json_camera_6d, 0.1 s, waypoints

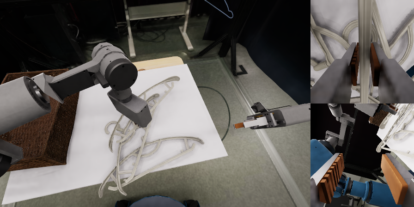R 259 64 437, -98 18 -10, -6 23 97, 37. L -63 75 550, 15 61 78, 77 42 -48, 10. Base. Camera 586, -1 -52 -86
{"right": {"position": [0.259, 0.064, 0.437], "rotation": [-0.199, -0.956, 0.217, -0.057, 0.232, 0.971], "gripper": 0.037}, "left": {"position": [-0.063, 0.075, 0.550], "rotation": [0.620, -0.672, 0.405, 0.770, 0.420, -0.481], "gripper": 0.010}, "base": [0.000, 0.000, 0.000]}

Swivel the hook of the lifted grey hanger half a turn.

{"right": {"position": [0.258, 0.063, 0.437], "rotation": [-0.200, -0.955, 0.217, -0.057, 0.232, 0.971], "gripper": 0.038}, "left": {"position": [-0.073, 0.060, 0.525], "rotation": [0.693, -0.620, 0.368, 0.709, 0.492, -0.506], "gripper": 0.000}, "base": [0.000, 0.000, 0.000]}
